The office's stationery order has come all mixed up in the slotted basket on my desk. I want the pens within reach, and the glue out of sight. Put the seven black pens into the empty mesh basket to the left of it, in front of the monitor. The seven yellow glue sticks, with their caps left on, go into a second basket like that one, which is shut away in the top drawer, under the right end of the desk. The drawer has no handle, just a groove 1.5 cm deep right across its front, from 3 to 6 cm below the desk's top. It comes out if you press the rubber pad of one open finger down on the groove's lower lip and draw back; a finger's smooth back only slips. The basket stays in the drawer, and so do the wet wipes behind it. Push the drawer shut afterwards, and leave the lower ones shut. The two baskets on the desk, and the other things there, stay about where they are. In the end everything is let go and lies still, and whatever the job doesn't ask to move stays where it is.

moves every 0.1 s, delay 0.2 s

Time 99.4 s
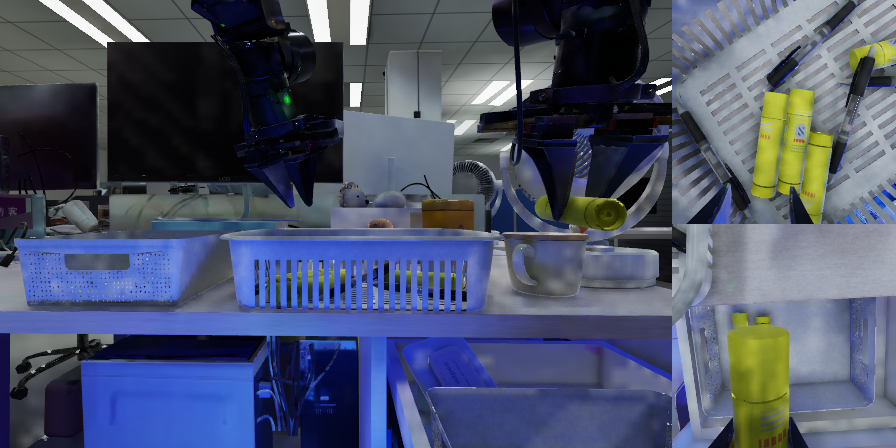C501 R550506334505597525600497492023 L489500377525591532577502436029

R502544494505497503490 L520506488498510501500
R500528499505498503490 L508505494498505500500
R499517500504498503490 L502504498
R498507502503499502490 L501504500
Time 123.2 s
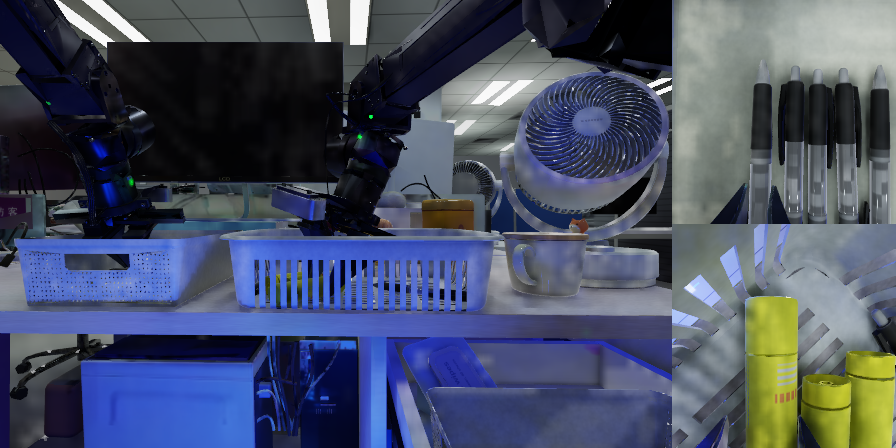C501 R493526366460591489432478570033 L426522388500589546600501499015

R501499502501501499467 L500485501
R501499501501501499467 L500473501
R501499501501500499477 L500455500
R501499501501500499477 L500444498
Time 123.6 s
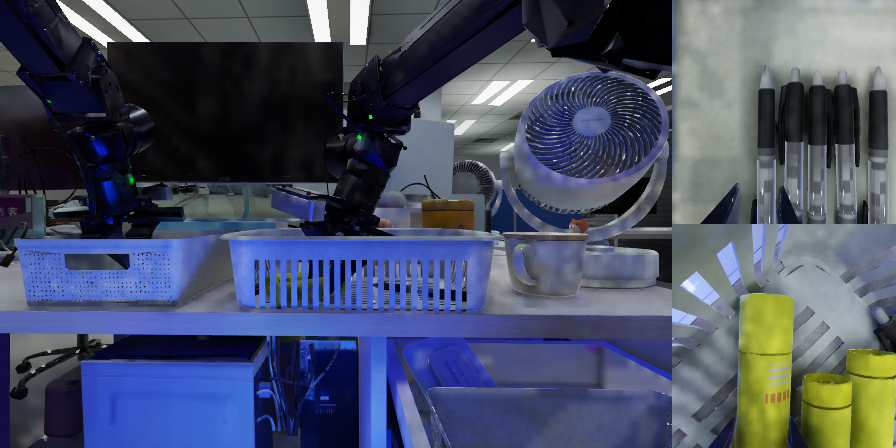C501 R493526366460591489433479571023 L426520388500589545600501499019

R502494501501500500477 L500454496
R502490501502500501490 L500470494
R504475502504500503490 L500488494
R505462503506500505490 L500495496
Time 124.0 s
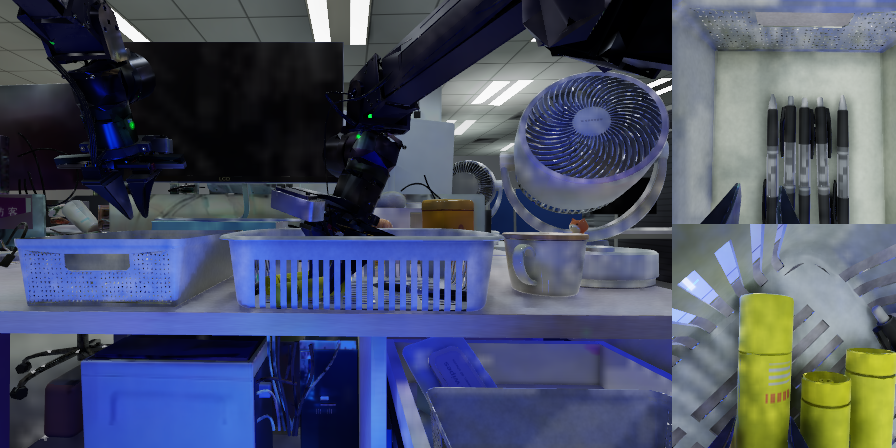C501 R493526366461591490433479571023 L426502389500588547600501498019

R506453503508500506490 L500496498
R506450502509499508490 L500495499
R504462500507499507490 L500495500
R502474499505499506490 L500495500
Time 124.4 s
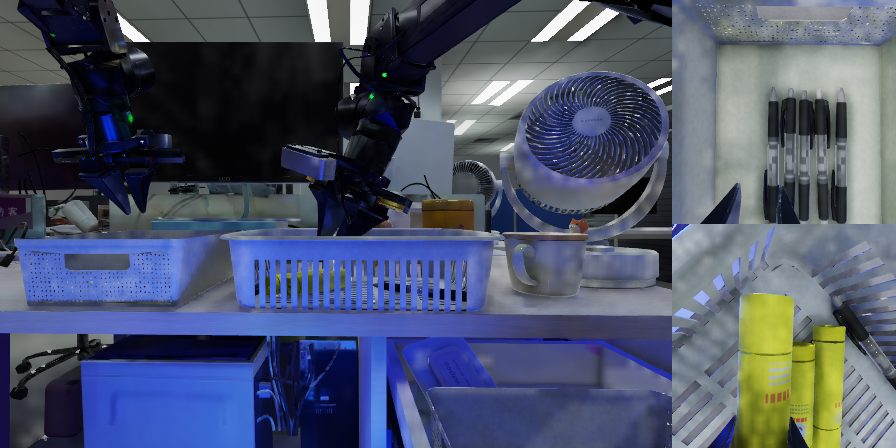C501 R495512368457590499434470569023 L426501388500589546600501498019

R499489499501499503490 L500496500
R498495499 L500498499
R498498499
R498502498
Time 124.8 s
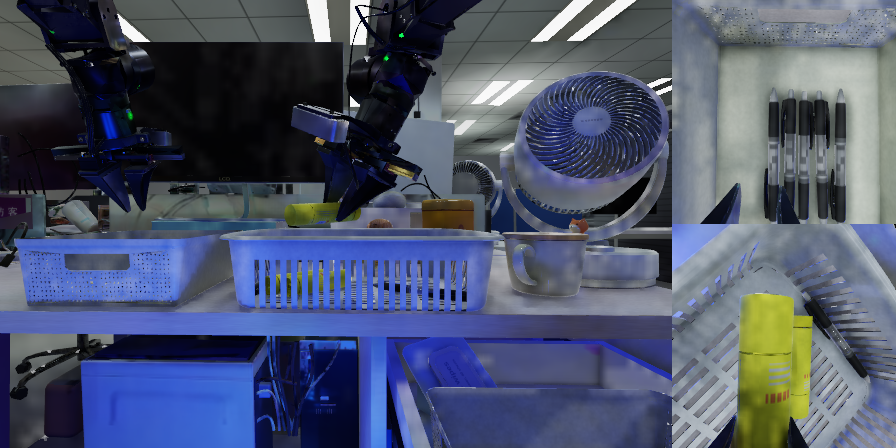C501 R497503368453588504436462567023 L426500388500589546600501499019

R498501498
R498501498
R499501499
hold
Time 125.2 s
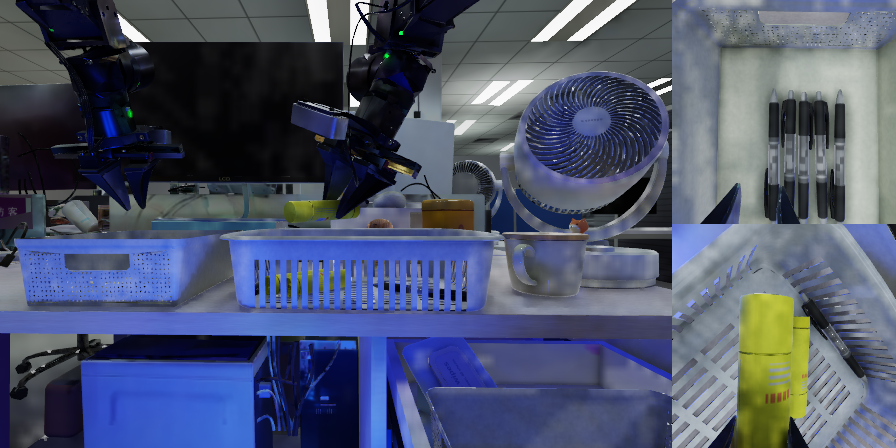C501 R496502368453588504435462566023 L426500388500589546600501499019

hold
hold
hold
R508497500499506500490
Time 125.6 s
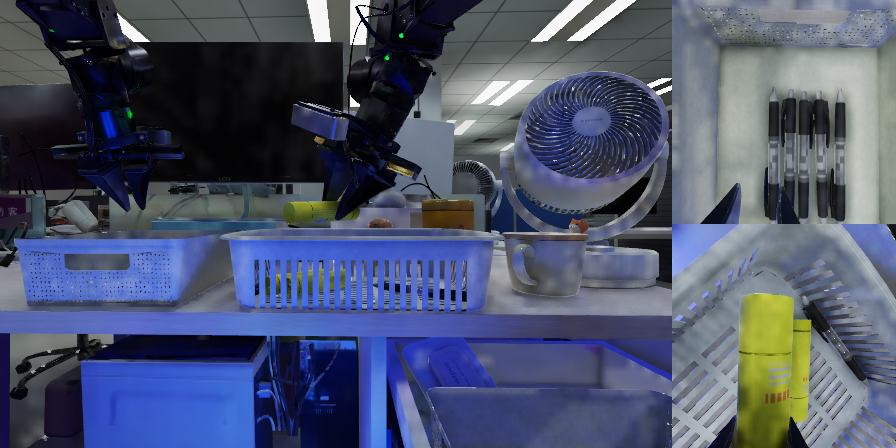C501 R496503368452588503435463567023 L426500388500589546600501499019

R516494501497512499490
R534486503494528498490
R550480504491540497490
R561479500490549497490
R564481495490552498490
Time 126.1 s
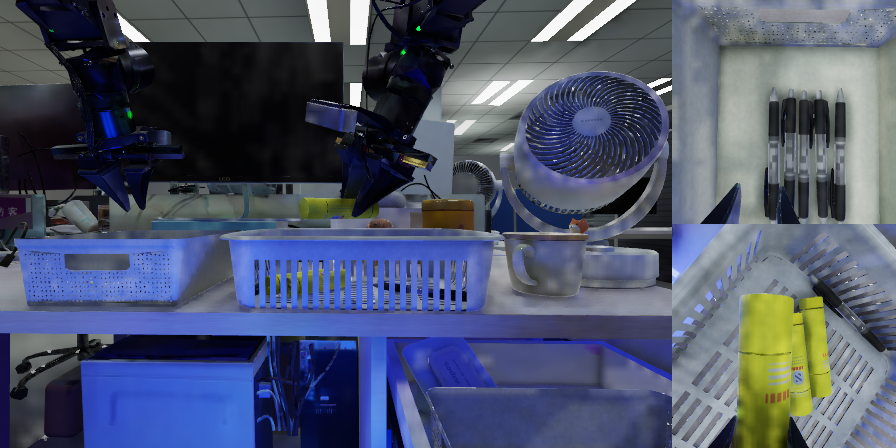C501 R504501367455589506451470582023 L426500388500589546600501499019

R563483485490553499490
R562484479491554500490
R561488472493554501490
R560492469494554501490
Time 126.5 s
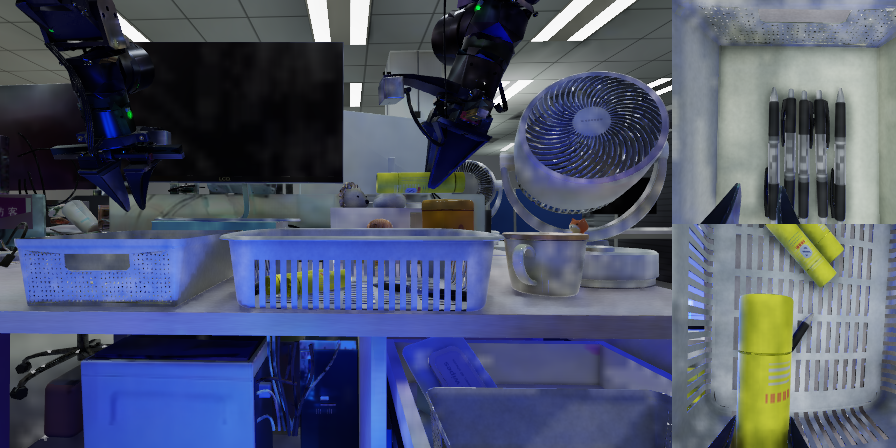C501 R528494362466592519511484598023 L426500388500589546600501499019

R557497465495555502490
R555501462497555503490
R551506459499555504490
R549510458500554504490
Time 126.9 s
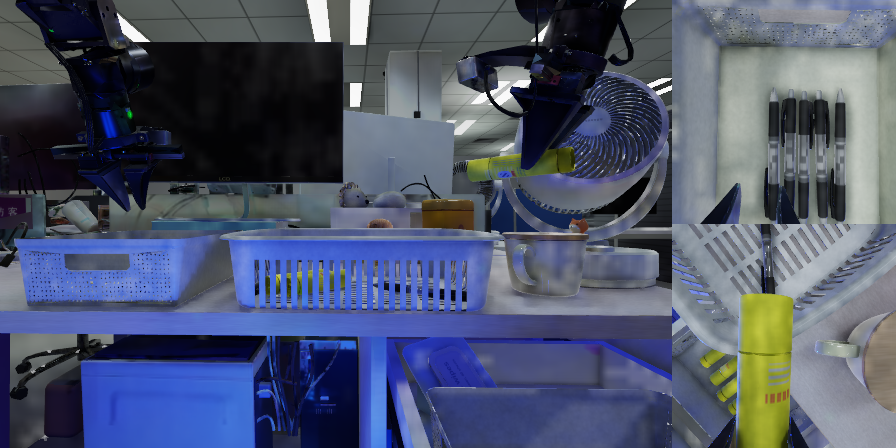C501 R550491348481594528571493570023 L426500388500589546600501499019

R539525469501546503490
R531538479502538503490
R519554494502524501490
R512563504503513499490
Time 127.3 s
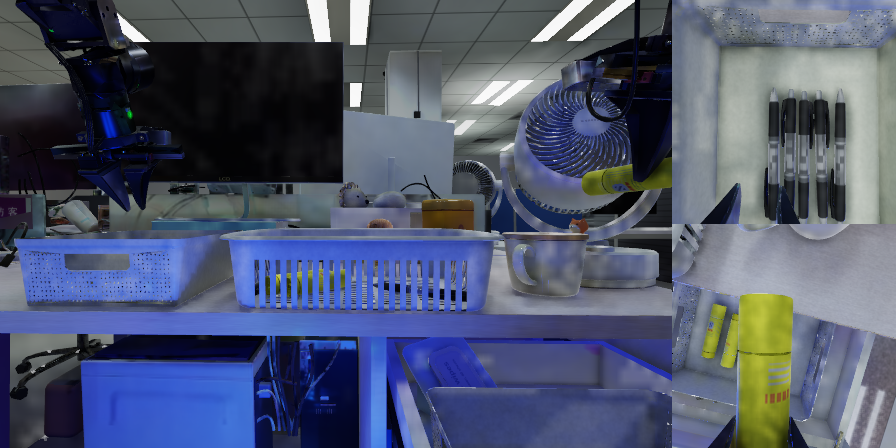C501 R566498332495594533599499516023 L426500388500589546600501499019

R507567506504507499490
R507565504505505498490
R506562509505503498490
R505561514505502498490
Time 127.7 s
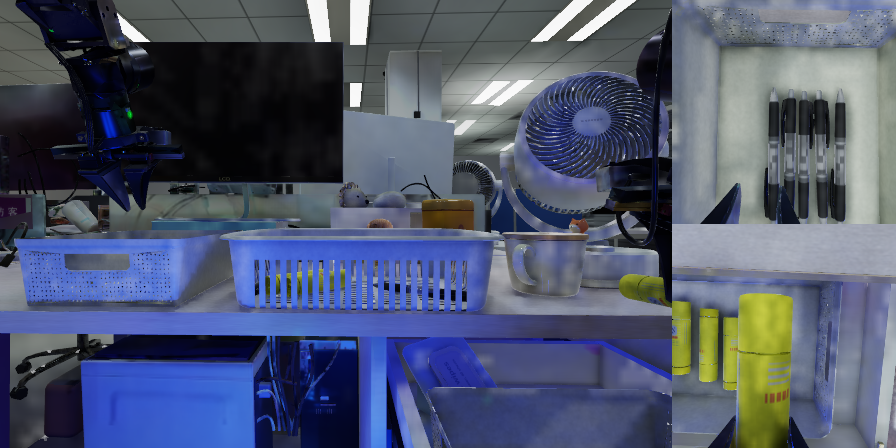C501 R569527328499595531600501500023 L426500388500589546600501499019

R504559513505502498490
R504557509505502498490
R505548504505502498490
R505541502505502498490
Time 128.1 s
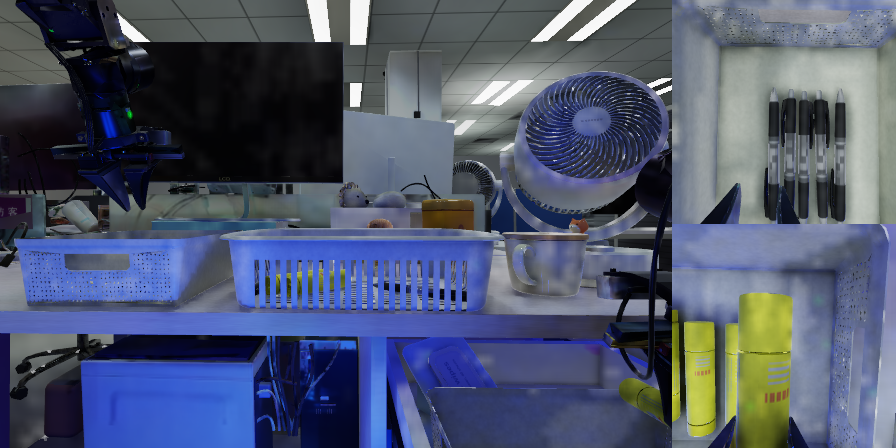C501 R570552329499595531600502499023 L426500388500589546600501499019

R504528503505501498490
R504518504504501497490
R504508505504501497490
R504503503502501498490
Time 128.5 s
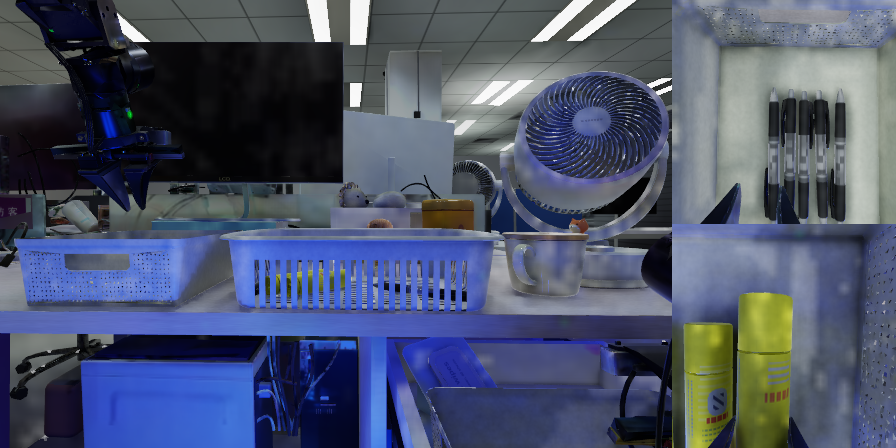C501 R570565329499594534600502499023 L426500388500589546600501499019

R504501502502501498514
R504501500501501498511
R504500499500501498508
R504500498
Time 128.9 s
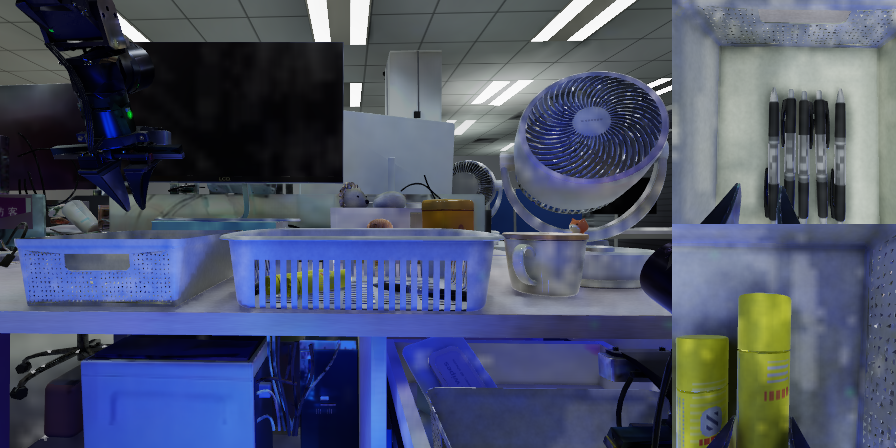C501 R570566330499593536600501499033 L426500388500589546600501499019

R504492499
R503483500
R502465504
R502453505
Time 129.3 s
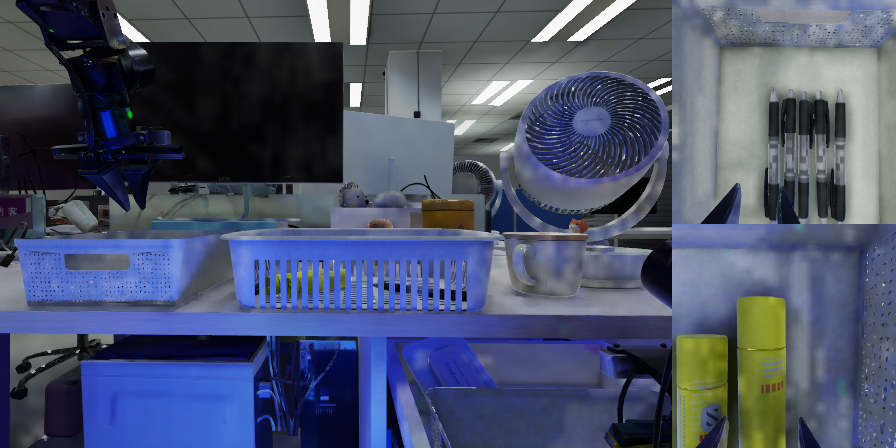C501 R570563330500593536600501498033 L426500388500589546600501499019

R501441501499501499505
R501436493497501499505
R498436494496502500500
R494438499496504501500
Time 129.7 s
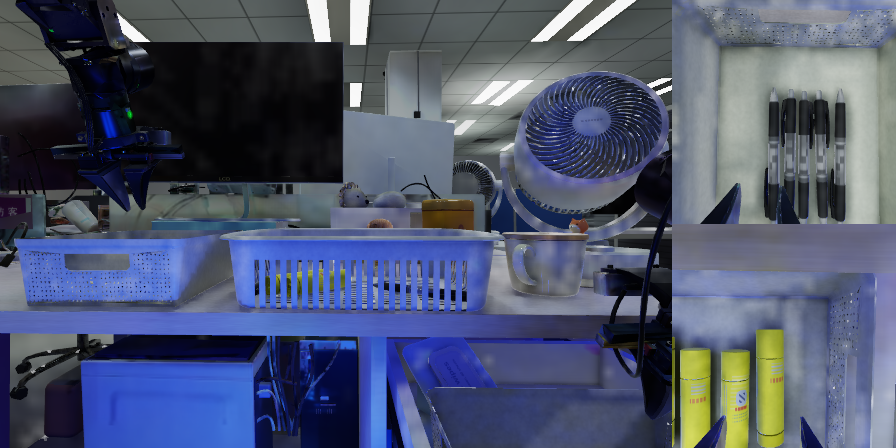C501 R570543334500592539600500498036 L426500388500589546600501499019

R488440511496506503500
R484441522497508505500
R479445526497510506500
R475449525497512506500
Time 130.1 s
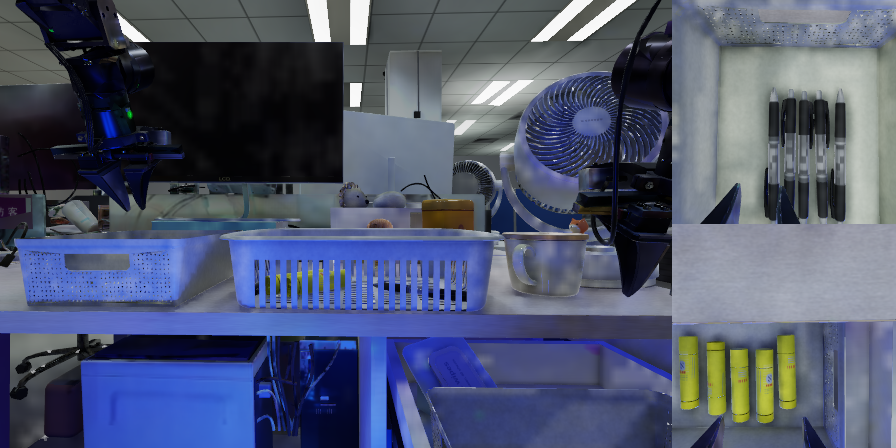C501 R566515340499593538600504492037 L426500388500589546600501499019

R466462529496514507500
R460473535497516508500
R452487537496518509500
R447492538497519510500
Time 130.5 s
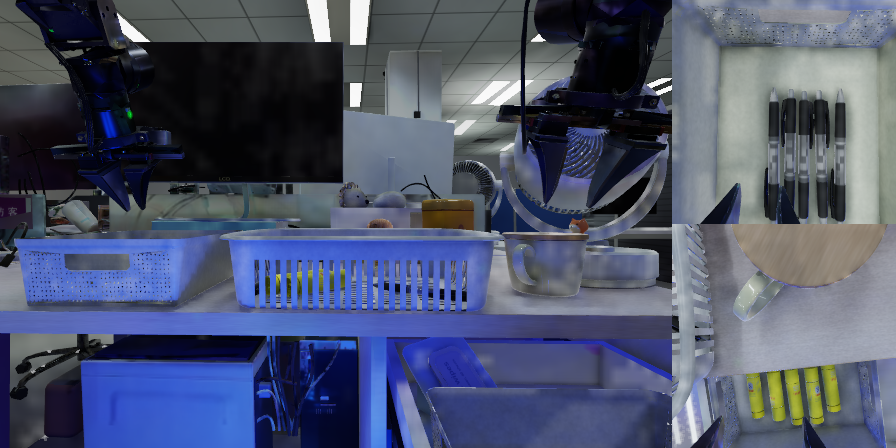C501 R552498353495593535597514478037 L426500388500589546600501499019

R441498535497519510500
R439501532497519510500
R435506524496519509500
R434508519496520509500
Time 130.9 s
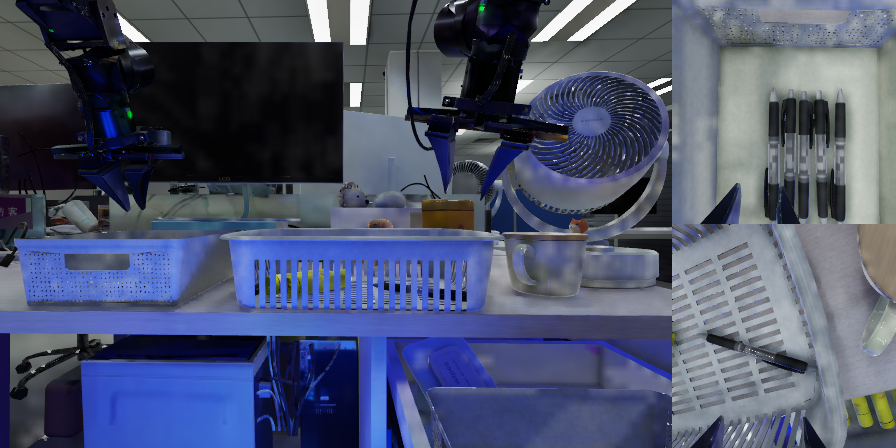C501 R532497366490594533589523460037 L426500388500589546600501499019

R435509509496519509500
R437509503496519508500
R455506499497515506500
R472505497498511503500
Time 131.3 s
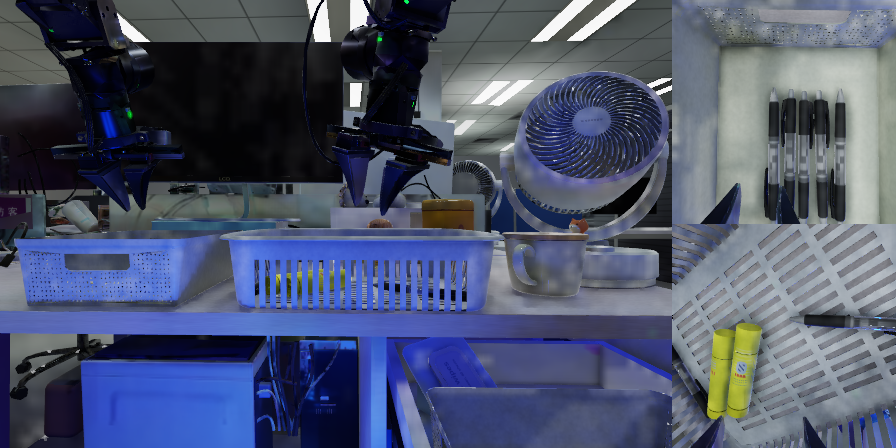C501 R501502373485594530573531439037 L426500388500589546600501499019

R491501500499507501500
R500499502501504500500
R503498501
R502497502
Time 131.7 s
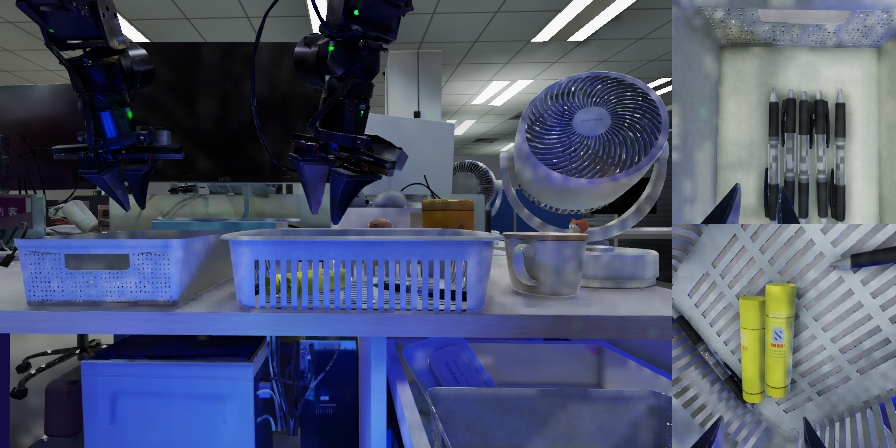C501 R494504372484594529567532433037 L426500388500589546600501499019

R502494503
R502494503
R501495502
R500496501
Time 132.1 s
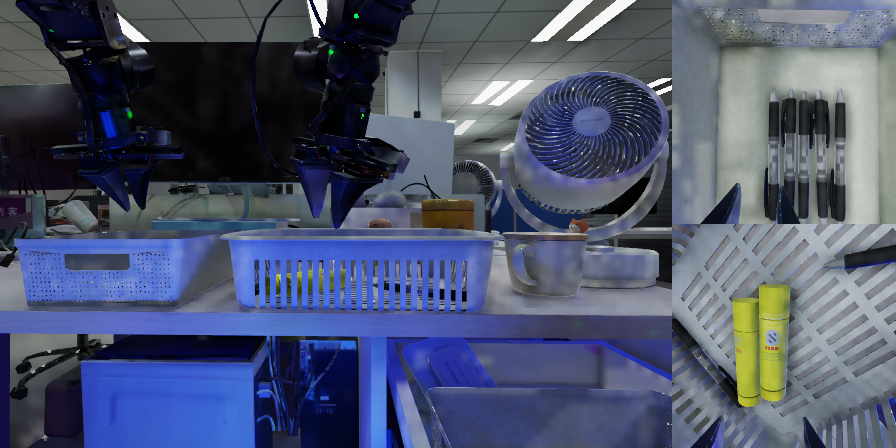C501 R494504372485595529566531432037 L426500388500589546600501499019

R500498501
hold
hold
hold
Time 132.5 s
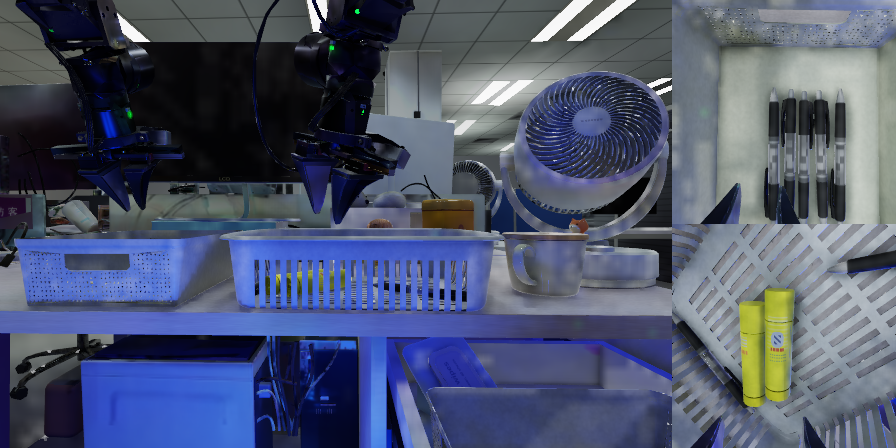C501 R494503372485594530566532432037 L426500388500589546600501499019

R499506501499500499494
R498512503499501499494
R497529507498501498500
R496543510496502498500
R497548509496502497500
R498544507497502498500
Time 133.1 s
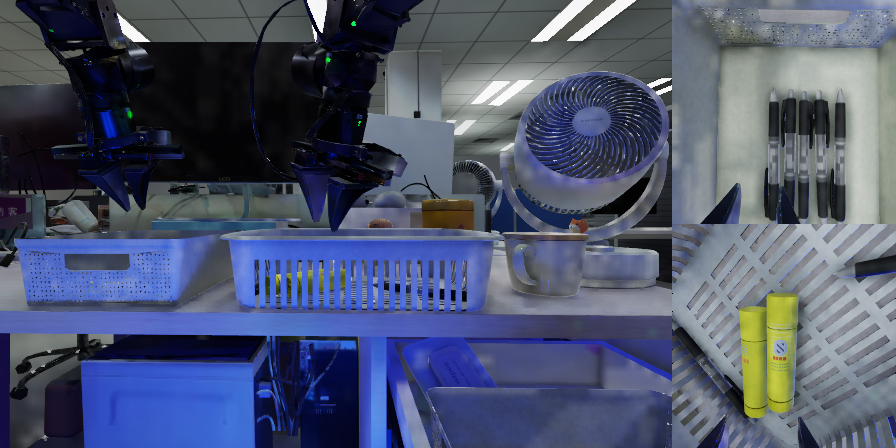C501 R493511375487595529565530431032 L426500388500589546600501499019

R499531506
R500524504
R501516502
R501511501
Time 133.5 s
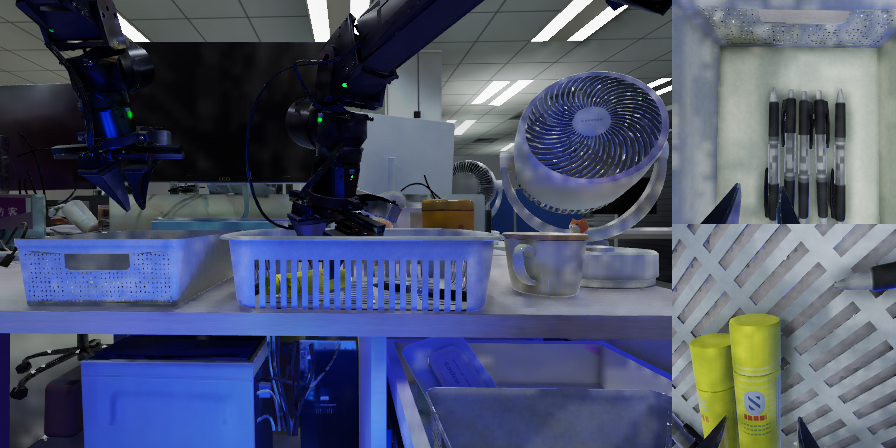C501 R493523377489596527565528429032 L426500388500589546600501499019

R501508500
R501507500
R501506499
R501506499
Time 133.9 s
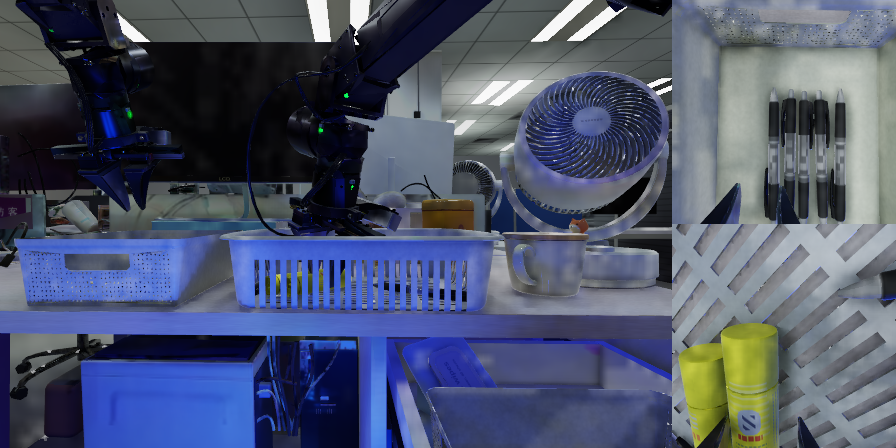C501 R493524377488595528564529429032 L426500388500589546600501499019

R501507499498500499468
R501507499498500499468
R502505498498500499477
R502505498499500499477
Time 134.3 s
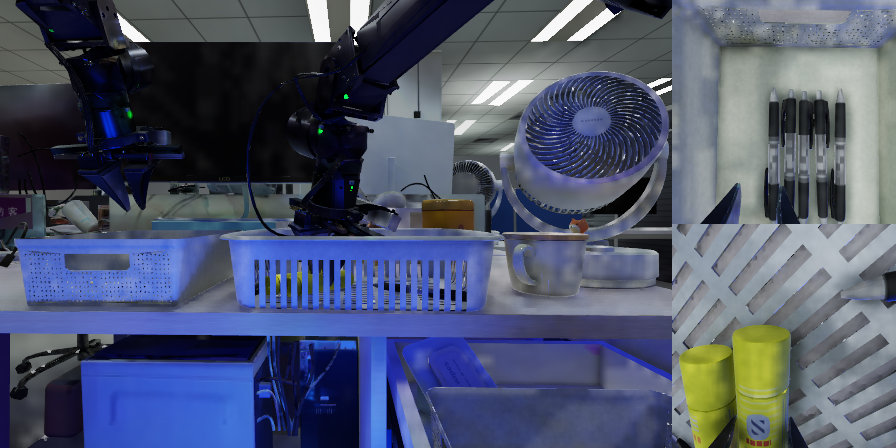C501 R493524377488595528564529429023 L426500388500589546600501499019

R502499498499500499477
R502494498
R503479496500500500490
R502464495502500502490
R501448496505500504490
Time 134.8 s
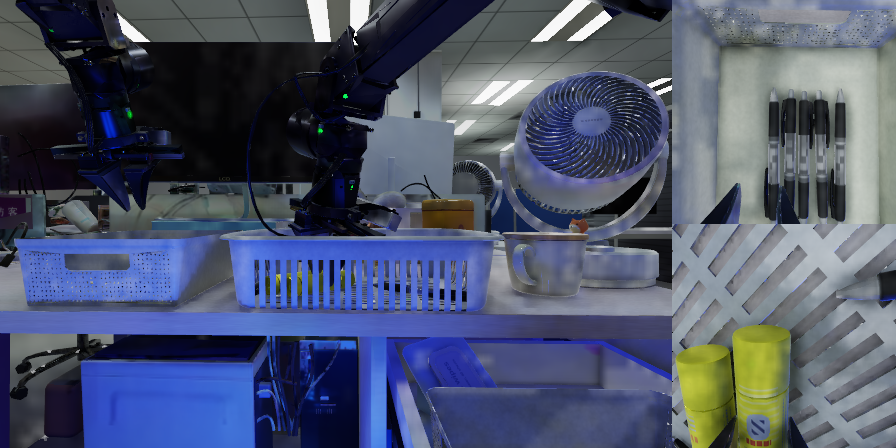C501 R493524376489596526565527429023 L426500388500589546600501499019

R500437497508500505490
R499449496506499505490
R499465496504499503490
R499482497
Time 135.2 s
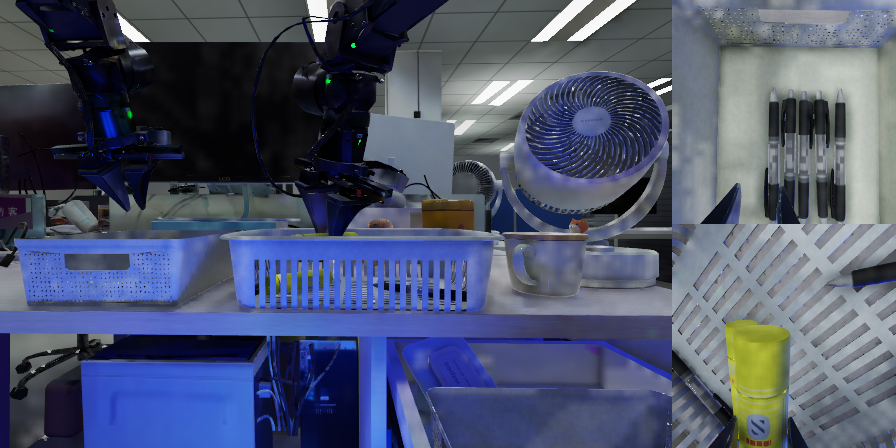C501 R494509375487594530564532430023 L426500388500589546600501499019

R499489498
R497489499
R497489500502500502490
R497489500502500502490
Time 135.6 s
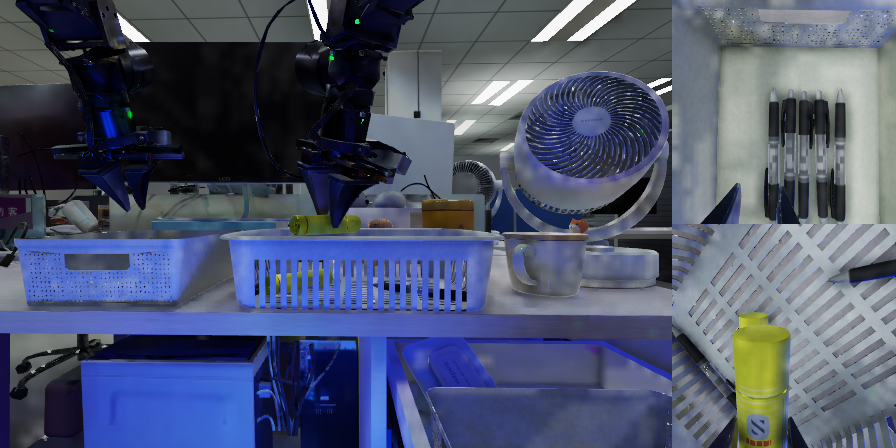C501 R495505374486594531564532430023 L426500388500589546600501499019

R498489500502500502490
R498491500
R498494500
R498498501
hold
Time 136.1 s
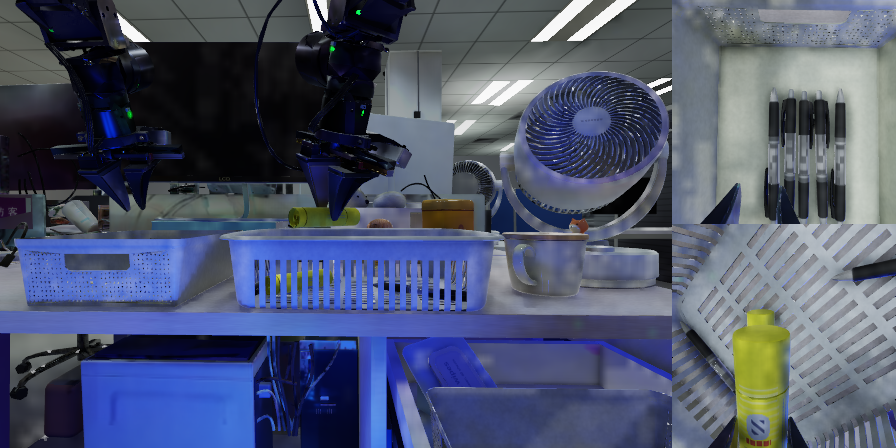C501 R495503374485593532563534431023 L426500388500589546600501499019

hold
hold
hold
R506496495501496498490
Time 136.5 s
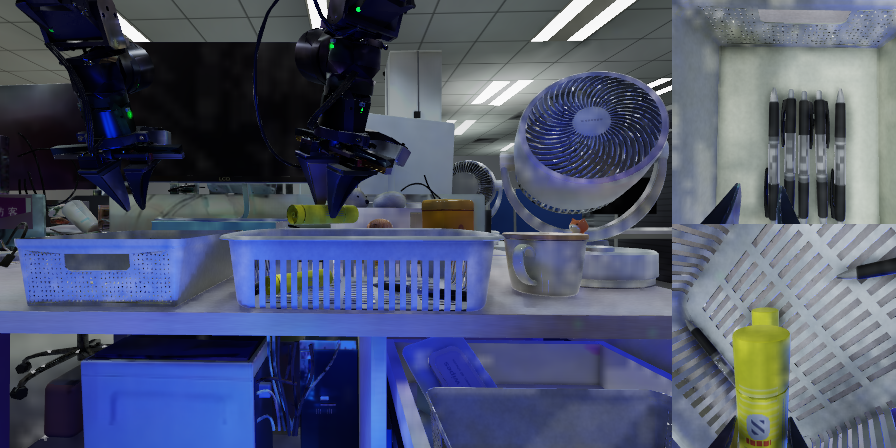C501 R494502374484593533563535431023 L426500388500589546600501499019

R512492489501493495490
R526483476503485491490
R539477465504479486490
R545481458505476485490
R547490455504476485490
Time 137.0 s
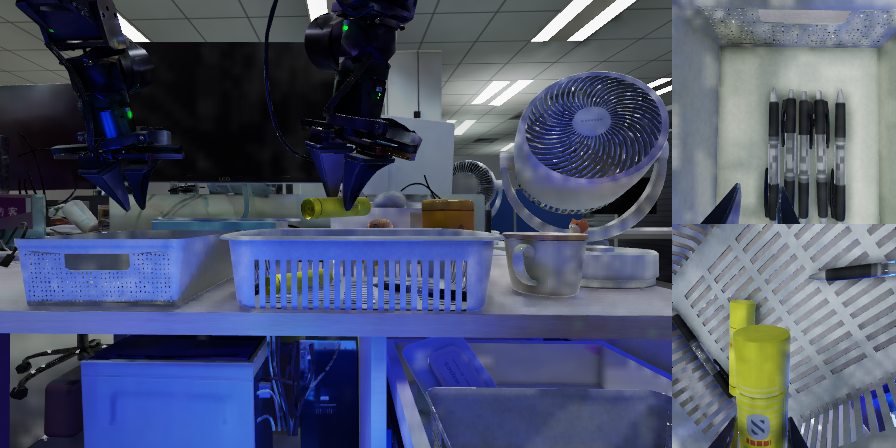C501 R501498367487594531574530439023 L426500388500589546600501499019

R547502452503477485490
R547507451503477486490
R545516451503478487490
R544524452502479487490
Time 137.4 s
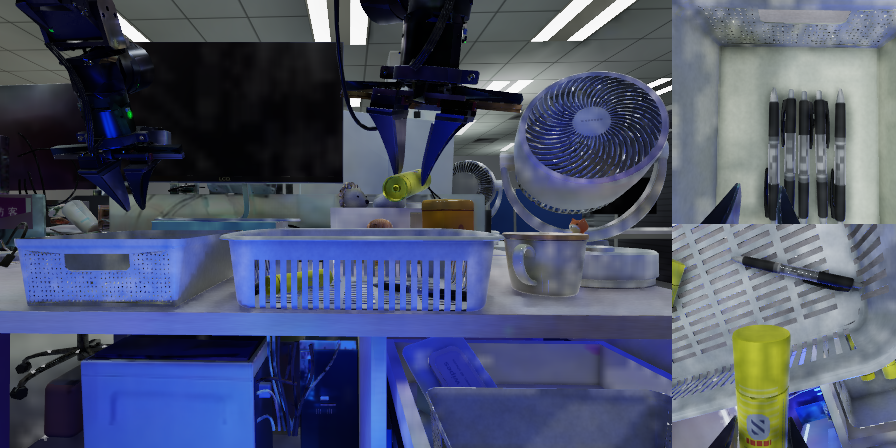C501 R519495347494595532592518465023 L426500388500589546600501499019

R534540465502483489490
R525552477502486491490
R516562487502491494490
R511565491502494496490
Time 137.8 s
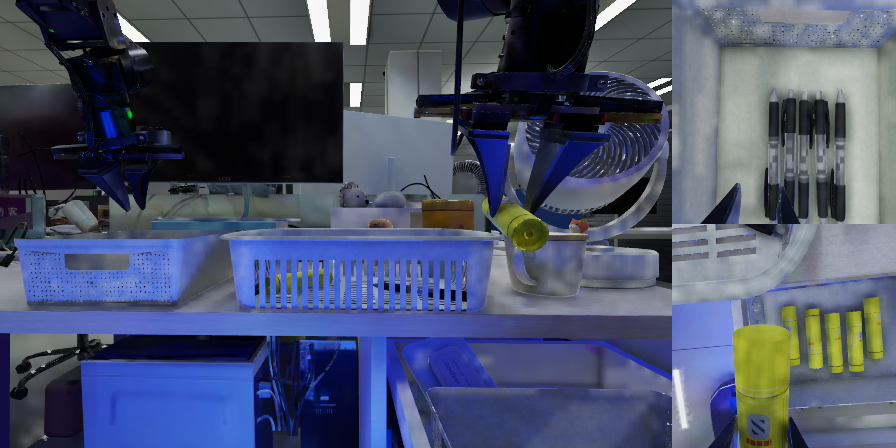C501 R534506329499595532599505488023 L426500388500589546600501499019

R506564500503496498490
R503563506503497499490
R501560513503498500490
R500559515
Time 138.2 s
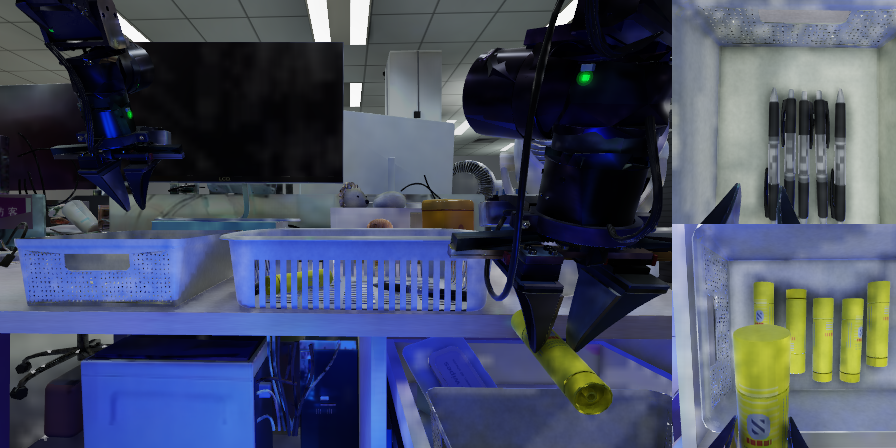C501 R539535324501595532600500496023 L426500388500589546600501499019

R500552512
R501545508
R501531506
R501521504
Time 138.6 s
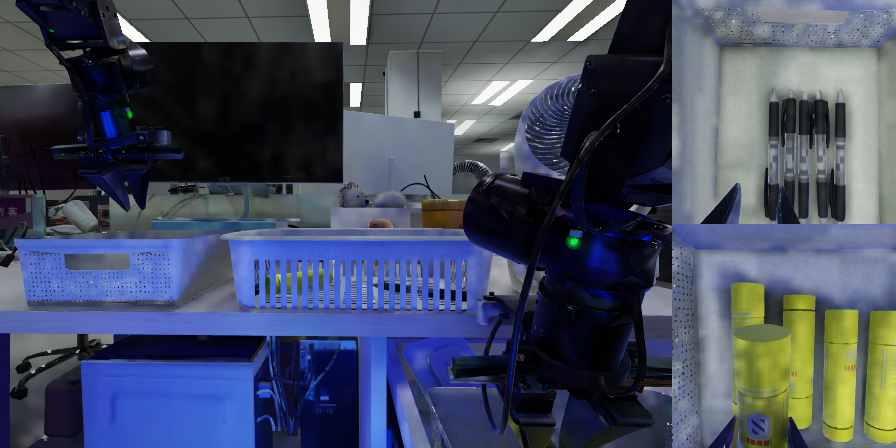C501 R539556328501594533600500497023 L426500388500589546600501499019

R500511502
R501506500
R501503499499500499514
R502503498499500499511
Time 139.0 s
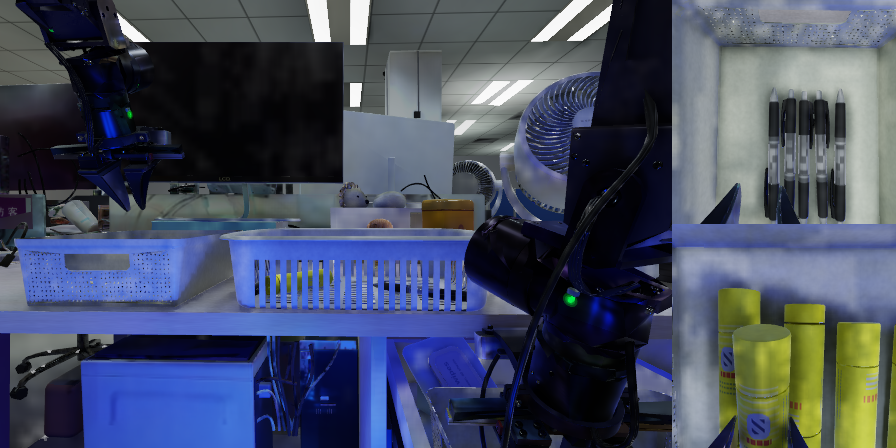C501 R539560329500594534600501497023 L426500388500589546600501499019

R503503496499500499508
R503503495
R502493496
R500482497
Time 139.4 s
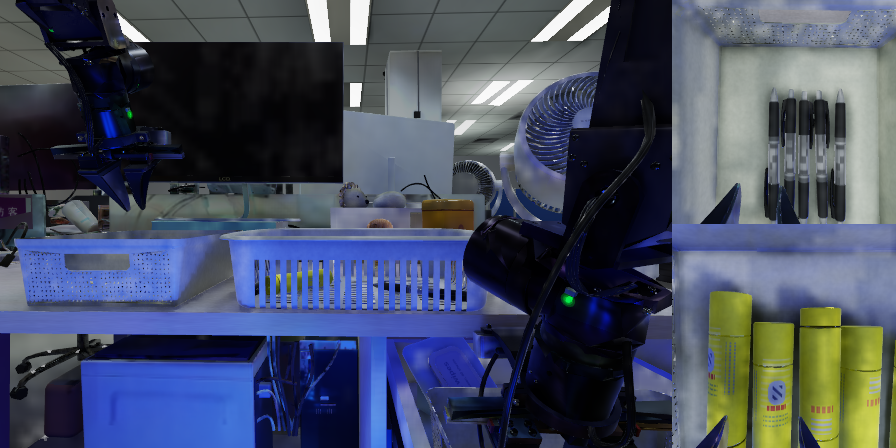C501 R539560329500594534600501497033 L426500388500589546600501499019

R499463495
R499449493
R500440490499501499505
R502437487498502499505
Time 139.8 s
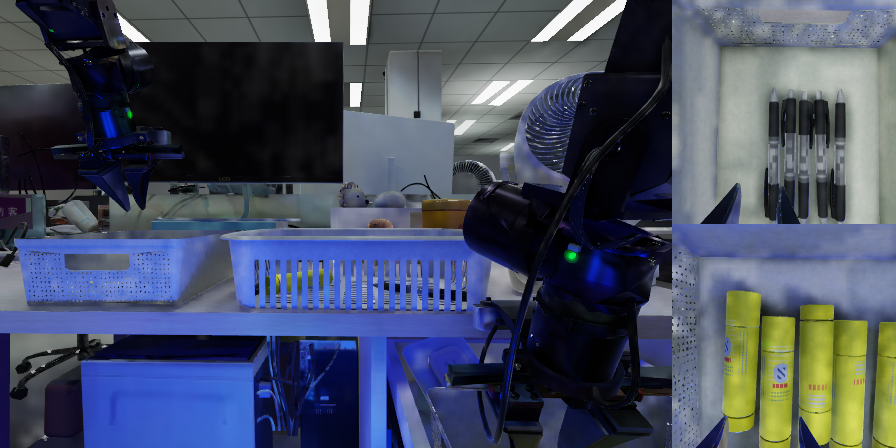C501 R538547329499594535600502498033 L426500388500589546600501499019

R495439497497505500500
R488442509498508501500
R480445520499510503500
R477445525499512505500
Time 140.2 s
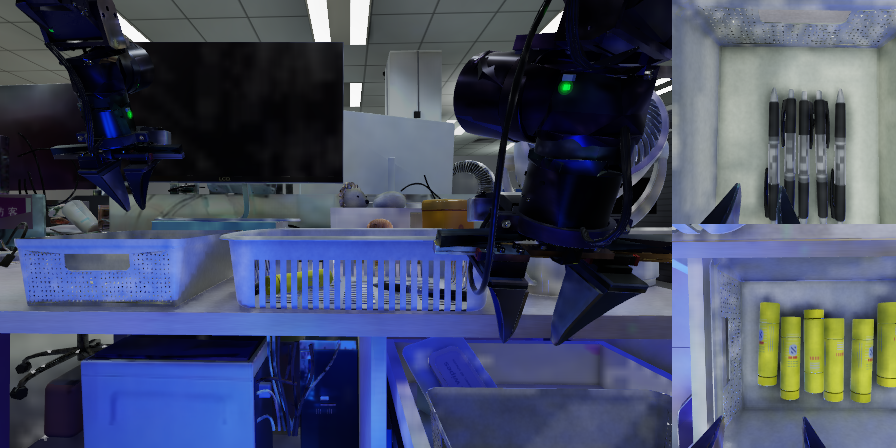C501 R534523330499594535600504494037 L426500388500589546600501499019

R473450530499515506500
R469455532498516507500
R461468537498519509500
R455477541499521511500
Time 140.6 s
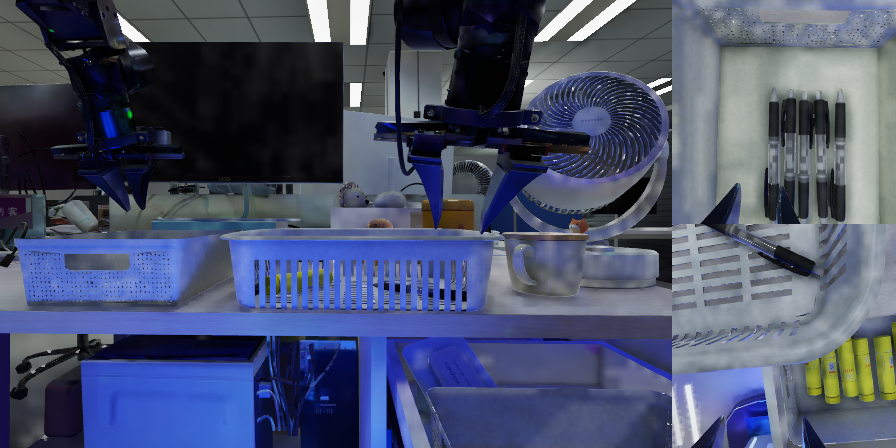C501 R524504342497593537597511480037 L426500388500589546600501499019

R451489541498523513500
R451495540498524514500
R452507535498525514500
R452516531498525514500
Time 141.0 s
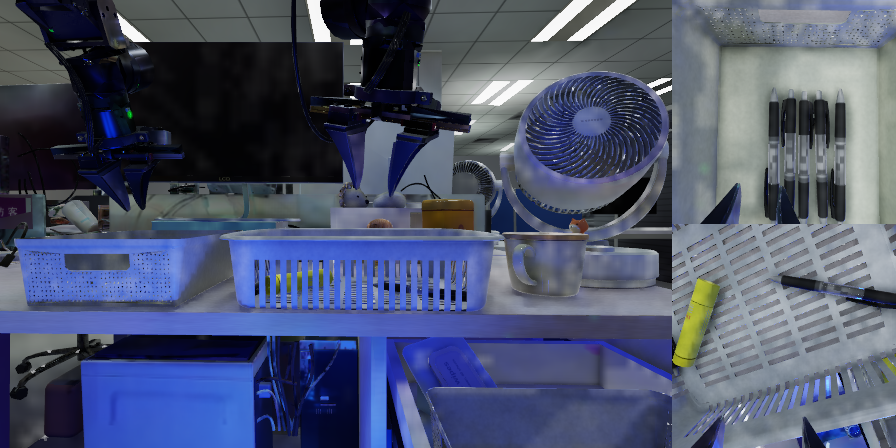C501 R503496362493592538584526453037 L426500388500589546600501499019

R464516521498519512500
R477512512499514509500
R490502506500508505500
R496498503501504502500
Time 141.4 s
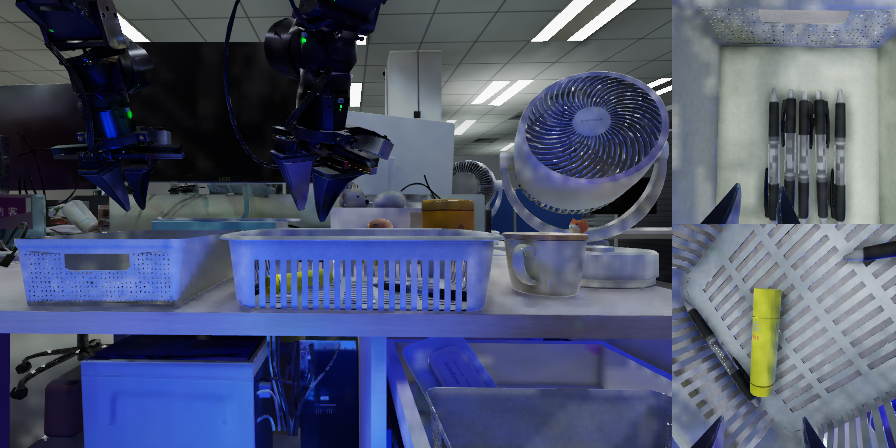C501 R488503371489592538566535433037 L426500388500589546600501499019

R499497501
R500497501
R501498500
R501498500
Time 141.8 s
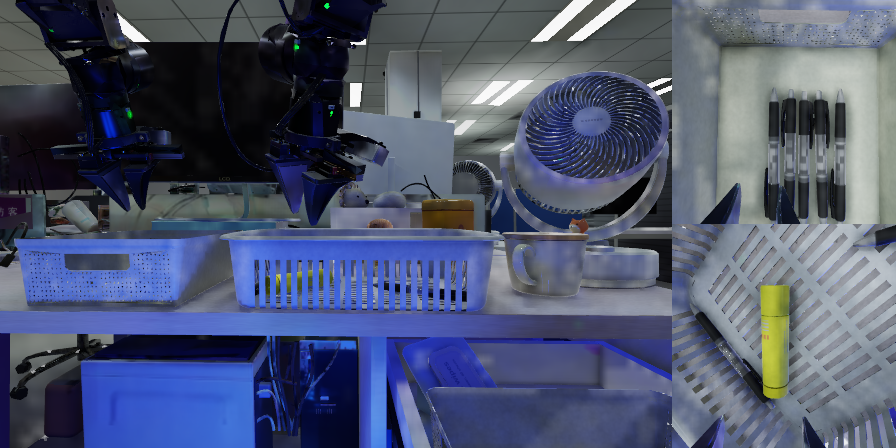C501 R487503372489592539563537431037 L426500388500589546600501499019

hold
R501498500
hold
hold
